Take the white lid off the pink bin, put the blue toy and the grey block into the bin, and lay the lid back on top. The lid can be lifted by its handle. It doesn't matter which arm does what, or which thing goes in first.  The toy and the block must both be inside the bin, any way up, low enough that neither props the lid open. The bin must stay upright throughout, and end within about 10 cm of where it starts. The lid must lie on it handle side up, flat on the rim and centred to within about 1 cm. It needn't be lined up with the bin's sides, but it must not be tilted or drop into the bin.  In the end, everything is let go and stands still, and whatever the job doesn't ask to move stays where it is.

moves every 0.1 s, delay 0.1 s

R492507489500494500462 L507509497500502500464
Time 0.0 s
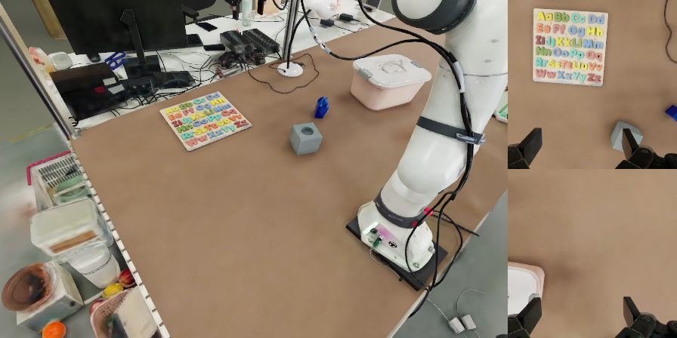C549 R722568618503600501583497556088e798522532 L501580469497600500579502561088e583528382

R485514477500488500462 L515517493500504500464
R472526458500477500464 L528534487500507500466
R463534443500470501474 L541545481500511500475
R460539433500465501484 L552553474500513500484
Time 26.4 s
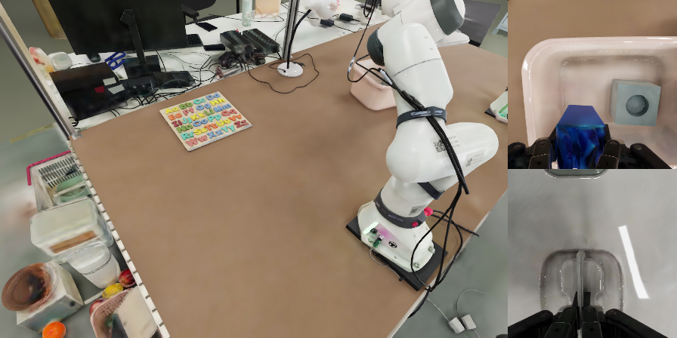C549 R736633601500600500460500592005e809518519 L658634535501600499592500539046e605566428

L500484500
L502486499
L503489498
L501492497
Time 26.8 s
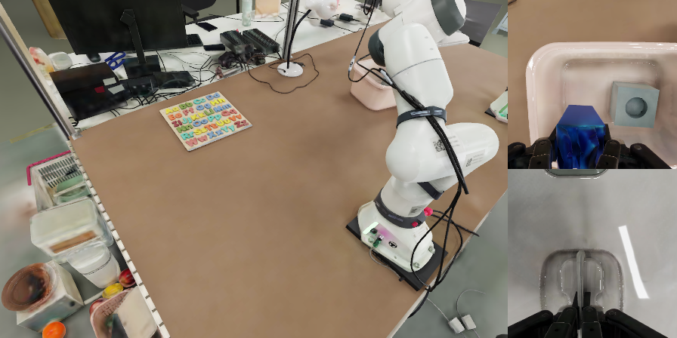C549 R736633601500600500460500592005e809518519 L657631536501600500592500540046e606566428

L499496497
L498498498
L498501498
L498502498
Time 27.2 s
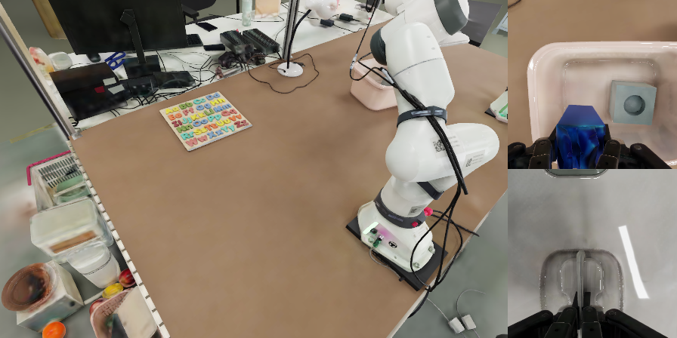C549 R736633601500600500460500592005e809518519 L658629536500600500592500539046e607566427

L498502499
L498502499
hold
hold
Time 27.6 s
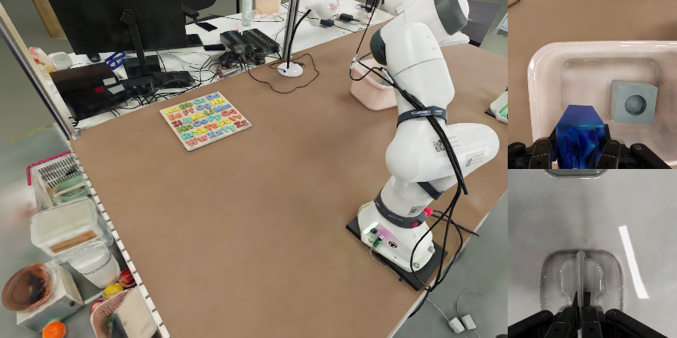C549 R736633601500600500460500592005e809518519 L658629535500600499592500539046e607566427

hold
hold
hold
hold
hold
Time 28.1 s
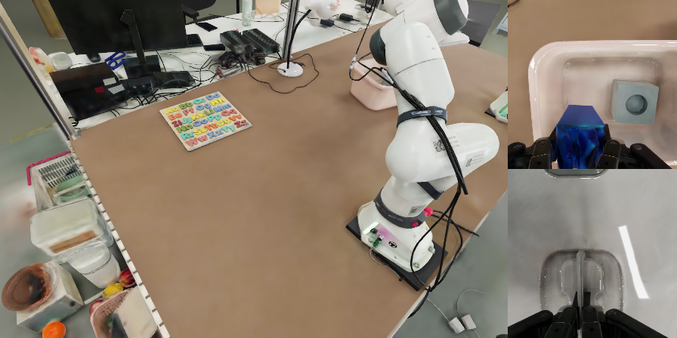C549 R736633601500600500460500592005e809518519 L657630535500600499592500539046e607566427

hold
hold
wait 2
L502515501
L502531501
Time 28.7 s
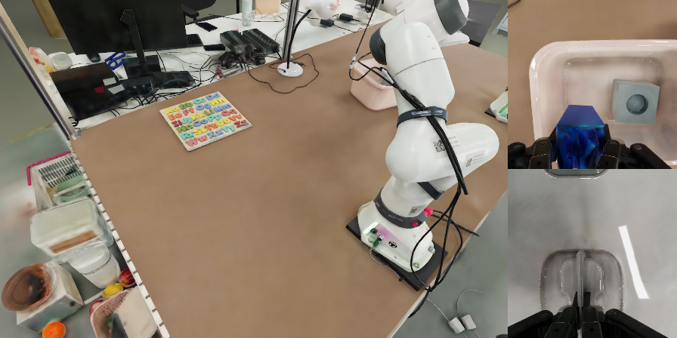C549 R736633601500600500460500592005e809518519 L657630535500600499592501539046e606565427

L501551501
L501565501
L502574501
L503577502
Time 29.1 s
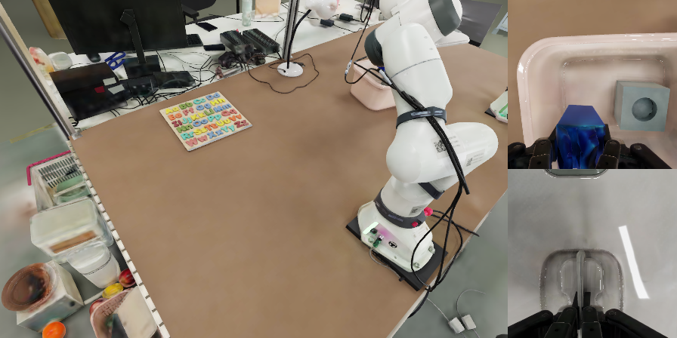C549 R736633601500600500460500592005e809518519 L657642534500600499593501537046e604568428

L505576503
L506573504
L506560505e504524508
L506547505502498500490e506520507
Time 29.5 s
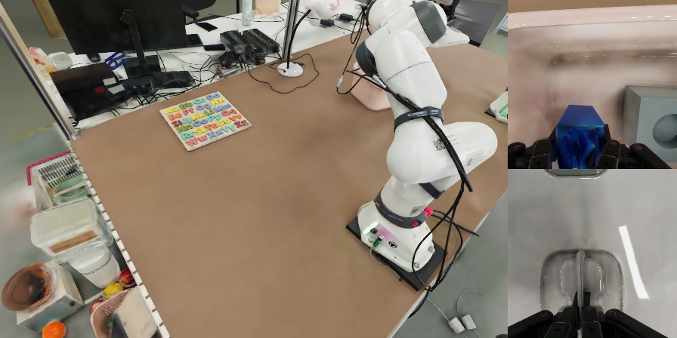C549 R736633601500600500460500592005e809518519 L656665533500600498593500537046e601575430

L506533506502498500490
L508522506
L509515506
L509511506
